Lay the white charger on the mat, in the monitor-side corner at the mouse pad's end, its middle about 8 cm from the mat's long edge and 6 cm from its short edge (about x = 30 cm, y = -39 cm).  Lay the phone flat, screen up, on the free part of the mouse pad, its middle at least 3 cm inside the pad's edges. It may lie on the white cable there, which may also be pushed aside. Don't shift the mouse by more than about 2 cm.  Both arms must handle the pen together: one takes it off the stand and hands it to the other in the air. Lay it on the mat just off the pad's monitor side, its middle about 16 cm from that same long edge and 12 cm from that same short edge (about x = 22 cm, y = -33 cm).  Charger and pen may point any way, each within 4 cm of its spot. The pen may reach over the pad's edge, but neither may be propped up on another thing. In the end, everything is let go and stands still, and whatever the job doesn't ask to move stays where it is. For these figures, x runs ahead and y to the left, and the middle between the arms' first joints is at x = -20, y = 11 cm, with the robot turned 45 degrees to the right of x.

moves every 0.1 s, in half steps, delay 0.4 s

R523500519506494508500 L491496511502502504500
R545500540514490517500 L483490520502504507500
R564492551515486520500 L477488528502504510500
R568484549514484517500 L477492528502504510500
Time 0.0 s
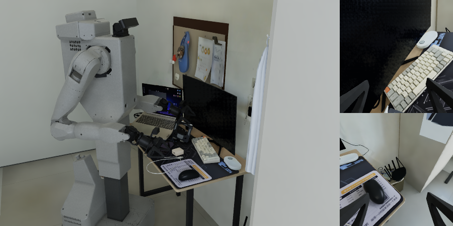C519 R502683616588537471469499405089e355672671 L543680729589533467457532416089e398668797

R554488538510488513500 L480494520502504507500
R549494541508488515500 L478494526502504510460
R547502553510484519500 L473494532503506513460
R541502550510484516500e537508382 L477492530504506508466
R537500549507484514490 L474498531504506511486
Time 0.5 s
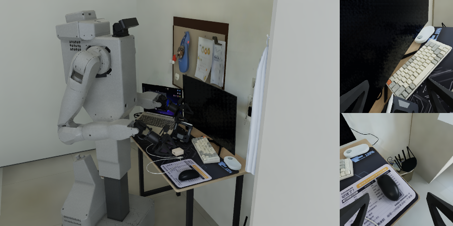C519 R513683626583554485479506402089e366676666 L538678734585540465452531418089e395665803

R528512557505480522490e535470229 L472502534504506514500
R524518559504478527494e550458229 L477500530502504510500
R519528584504470532500e573446230 L476502529502504510500
R511538590502466538500e592434238 L472504534503506513500
R501542582499468538500e595432266 L476504532504506511500
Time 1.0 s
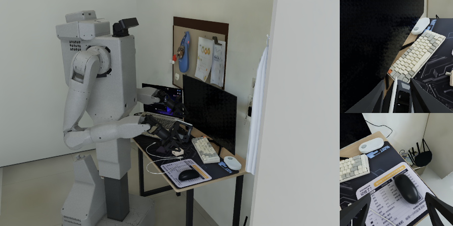C519 R521684636578563497487512402082e376678654 L533677741579548462445528421040e393660810

R490550583495464540500e603424284 L477506533504506511500
R483552585491462539500e611420306 L473506535503506513500
R481548570489466535500e602426341 L476506532504504511500e481480513
R475550570486464532500e606426362 L476510532504504511500e479482509
R472548573484462528500e609426380 L478508536502504510500
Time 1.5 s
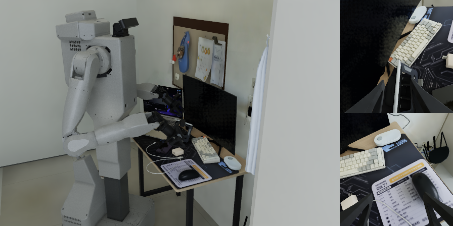C519 R525685651571570511500516401079e383674626 L527678750572557460439525424040e390653818

R474542565485466524500e601434402 L479506532504504508500
R473542569483464520500e603436417 L474512531502504510500
R474540572480462517500e610438431 L474510531502506510500e476484498
R479534566481466513500e603444446 L479510532502504507500e475494487
R481534570481464510500e608446458 L485514527502500504500
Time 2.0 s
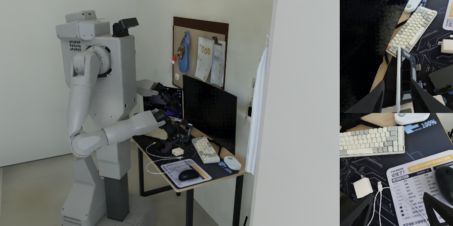C519 R521693668553581523519514403079e400664603 L521680760564565460434521428040e386647823

R481534573478462508500e614448470 L486516520
R486530564481466505500e605454481 L489516517e478506476
R490530565482470503500e595466496 L493514515e478516464
R494526563486476501500e584476508 L497514510
R501518555490484499500e569484514 L499510507
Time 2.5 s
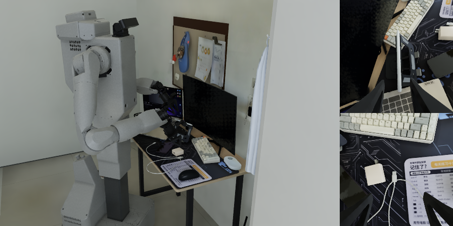C519 R516700682540588525539508408079e416657595 L516682765559569458430518431040e381644823

R505508538494490498500 L501508508e490518468
R507502519495494496500 L500506506e489524460
R504512511e536478494 L503502503
R501518511e542470491 L504498498
R510510506 L504498498e499520470
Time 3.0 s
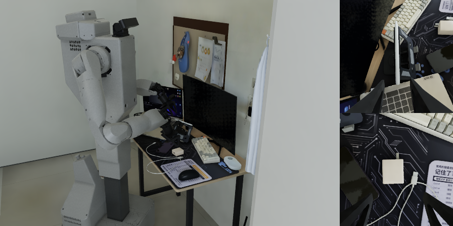C519 R512707695534591523554502416079e431651594 L514685768558570458429517431040e378644819

R520500504 L504496498e497526461
R509508508e534476497 L507496501
R501516508e538472495
R506510505 Le500520469
R520496501 Le496524458
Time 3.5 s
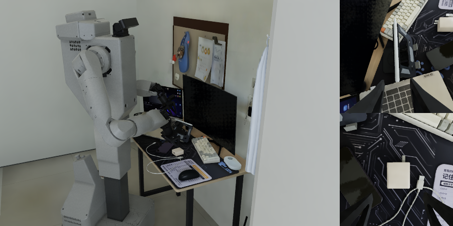C519 R513710698534591523555500417079e438648594 L513686768558570458429517431040e376647814

R506500502
R499502502e510492498
Re510492498
hold
R506498500
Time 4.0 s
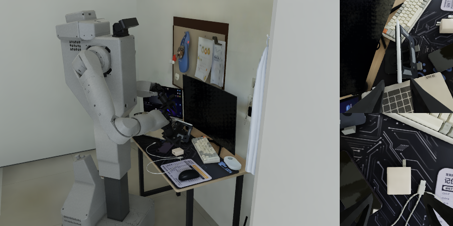C519 R514712700534591523555500416079e443645594 L514686768559569458430517430040e375651807

hold
hold
hold
hold
hold
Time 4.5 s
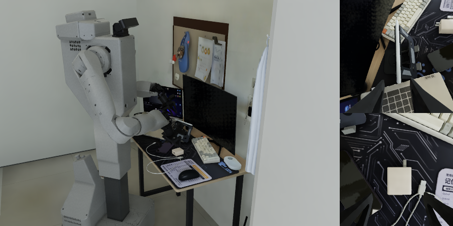C519 R514712700535591522555500417079e444644594 L514686768558569458430517431040e375651806

R507524501
R516546503
R516552506
R512542510500500503500
R509532511
R507526511
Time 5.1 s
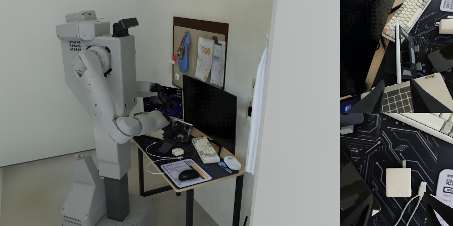C519 R515715700535591522555499416079e444644595 L514686768559569458430517431040e375652806

R501516508500500500460
R497508503500500500460
R495504503500500500474
R496502502500500500488
R496502502502500501488
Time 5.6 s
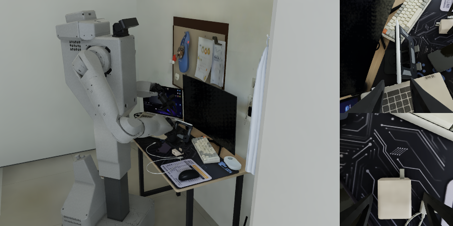C519 R519723701534591521554499416064e447646599 L514686768559569458430517431040e375652806

R496502502502500501488
R494488500
R496474502
R494452498
R494434492
R491442489
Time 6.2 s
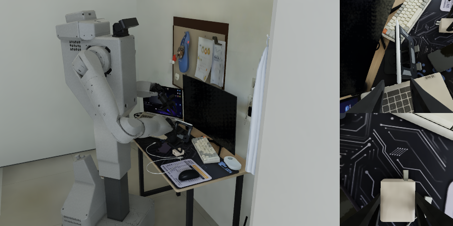C519 R519723701535591521554499416050e447646599 L514686768559569458430517431040e375652806

R493454489
R499474492
R504488495e508488494
R505494497e510490498
R505494497
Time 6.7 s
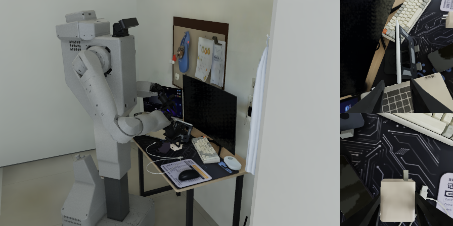C519 R516713701534591522555500416050e445645596 L514686768559569458430517431040e375652806

R504494498
R506496500
R506496500
R504496498
hold
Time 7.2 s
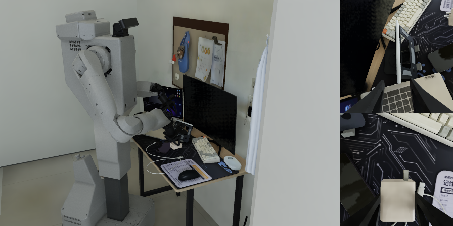C519 R515711700534592522555500416050e446643595 L514686768559569458430517431040e375652806

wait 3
R523500482
R545500462500502500490
R542498462
R549500455494506498490
R547502456e519472487
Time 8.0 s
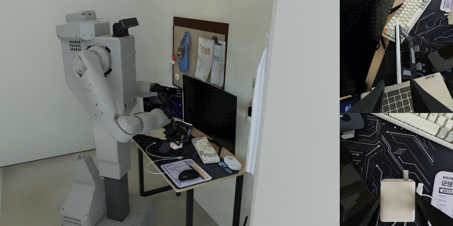C519 R516710700533591523555501417050e446642594 L514686768559569458430517431040e375652806

R554502454500502500490e522466487
R549494460
R552494460498504496490
R549500457500504500490
R554502451499504502490
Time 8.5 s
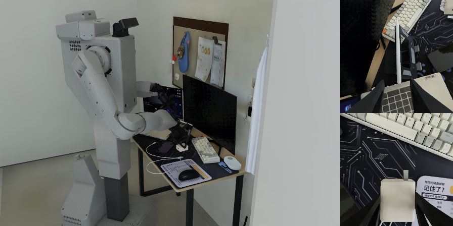C519 R526711691533592522553501415050e449638592 L514686768559569458430517431040e375652806

R545500459
R548496462497504497490
R549498460
R555500453500504500490
R546498460
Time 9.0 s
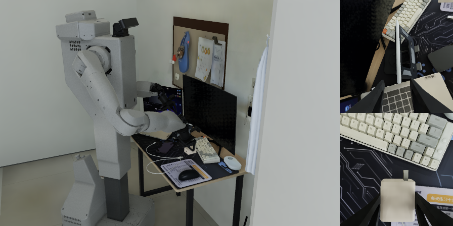C519 R539711681534592520549501413050e452633590 L514686768559569458430517431040e375652806

R545496462
R546500463500502500490
R559498455
R545498462496504499490
R544498464
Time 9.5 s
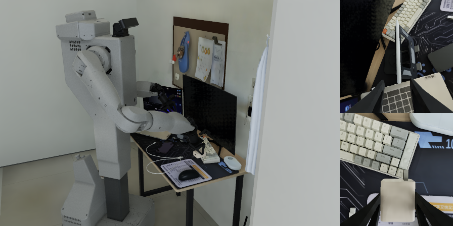C519 R551711670535591519546501411050e456629590 L514686768559569458430517431040e375652806

R548500465500502500490
R558500459500504500490
R543500461
R542508465
R545520465
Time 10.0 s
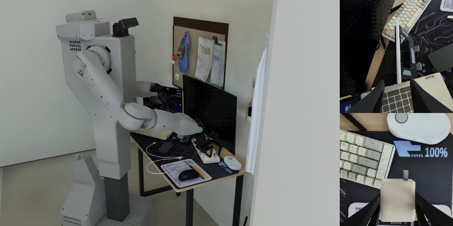C519 R563711661535592519545502410050e460626591 L514686768559569458430517431040e375652806

R549524463
R540514471
R523520485e506520521
R512528495e499528520
R502536501
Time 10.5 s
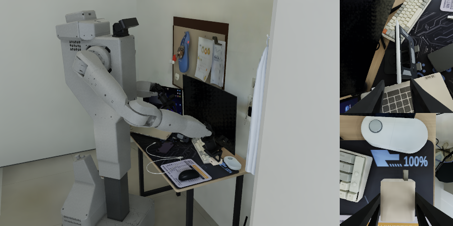C519 R573714652535592518543501409050e464624594 L514686768559569458430517431040e375652806

R485546506
R489534504
R500522500
R500514500
R502510501e495516509
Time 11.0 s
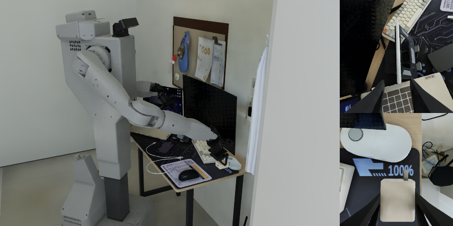C519 R579719648536592517542500409050e467626599 L514686768559569458430517431040e375652806

R499514502e492520509
R496520505
R487526503
R489520504
R495508503
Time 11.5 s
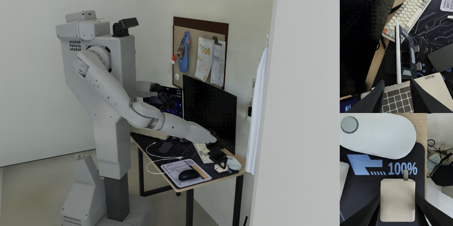C519 R581720648538591517542500409050e467629601 L514686768559569458430517431040e375652806

R497504503
R496506502
R497504503
R499504502
hold
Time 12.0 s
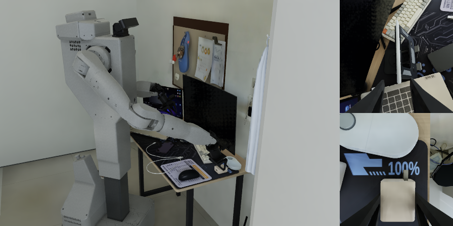C519 R579723648537592517542500409050e466630602 L514686768559569458430517431040e375652806

hold
hold
hold
R497500500500502500527
R498500499500502500527
R498502499500502500520
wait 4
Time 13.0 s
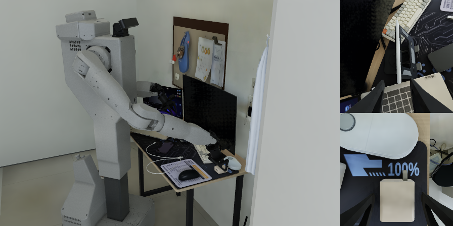C519 R579724648537591517542500409075e466631602 L514686768559569458430517431040e375652806

R494470498
R487442494
R490452494
R480458496498498499500 Le500516469
R464454509498494499500 Le499520460
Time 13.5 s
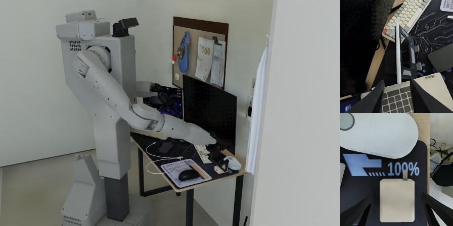C519 R579723648537591516542499409075e465630601 L514686768559569458430517431040e375652805

R448446527502492501500 L503498497
R450466531500490500515
R448484540500486500515e486482473
R441498545500484500509e490484478 Le502518463
R461496530500488500500 Le502522454
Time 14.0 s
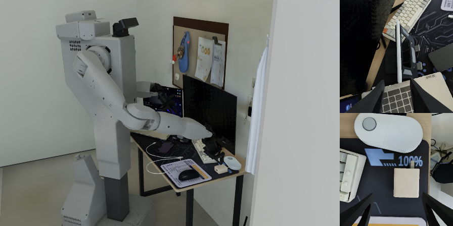C519 R570711652536592517545499411075e461628594 L514686768559569458431517430040e374654801

R470488532501490498500
R462492536501488498500
R447496544500484500500
R459500533500488500500 Le504516467
R462498533500490500500 Le502518460
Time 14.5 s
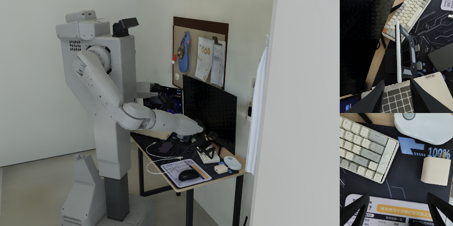C519 R559710661533592522555500416089e457626589 L514686768559569458431517430040e374656796

R454496540500486500500
R446498543498484499500
R457500532500488500500
R462498533500490500500
R455500535500488500500 Le504510477
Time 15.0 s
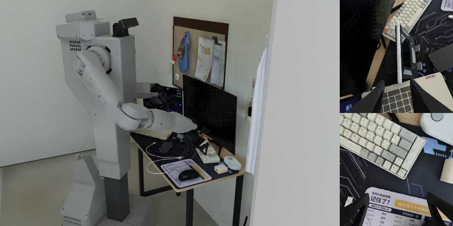C519 R549708671532591525563499423089e455625587 L514686768559569458431517430040e374657793

R444502542500484500500 Le505512475
R454504537500488503500e489516501
R458502535500488500500e488518505
R451502543500486500500
R438504549500484503500
